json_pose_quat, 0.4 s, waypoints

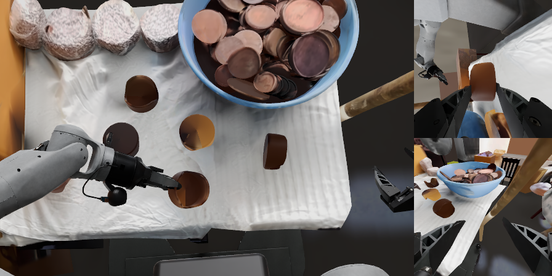R 264 -408 180, 77 29 -57, 38 -92 4, 82. L 253 67 83, -26 -85 -46, 12 45 -89, 46. Camera 109 0 1067, 25 -2 -97, -6 -100 0
{"right": {"position": [0.264, -0.408, 0.180], "rotation": [0.073, -0.867, -0.180, -0.459], "gripper": 0.082}, "left": {"position": [0.253, 0.067, 0.083], "rotation": [0.081, -0.122, -0.847, 0.512], "gripper": 0.046}}

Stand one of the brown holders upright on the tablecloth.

{"left": {"position": [0.249, 0.068, 0.055], "rotation": [0.089, -0.120, -0.846, 0.512], "gripper": 0.080}}
